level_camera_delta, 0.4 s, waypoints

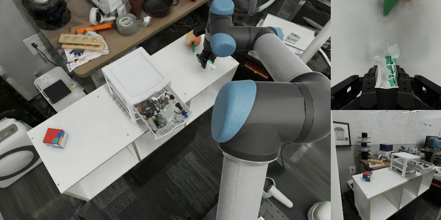R 188 802 645, 0 100 -1, 85 1 52, 32. Camera 844, 0 89 46, 100 0 0

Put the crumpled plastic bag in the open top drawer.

R456392419501462500468
